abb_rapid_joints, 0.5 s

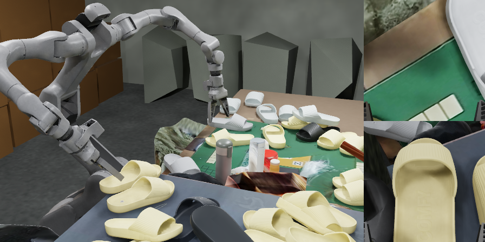R joints -149 -69 75 -95 43 5 64, 307 -445 178, 32 55 -77, 87 -50 0, 119. L joints -73 70 150 -95 107 -52 20, 457 469 94, 11 0 -99, 53 85 6, 116. Camera 1026 -1664 879, -32 88 -34, 94 34 0
T_ROB_R: MoveAbsJ [-149.1,-68.9,75.1,-94.9,42.8,5.5,63.7], vmax, fine, tool0;
T_ROB_R: g_MoveTo 118.5;
T_ROB_L: MoveAbsJ [-72.6,69.8,149.8,-94.6,106.7,-52.0,19.7], vmax, fine, tool0;
T_ROB_L: g_MoveTo 116.3;

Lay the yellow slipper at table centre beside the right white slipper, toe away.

T_ROB_L: MoveAbsJ [-71.1,58.7,147.1,-99.9,108.7,-51.6,22.1], vmax, fine, tool0;
T_ROB_L: g_MoveTo 117.6;
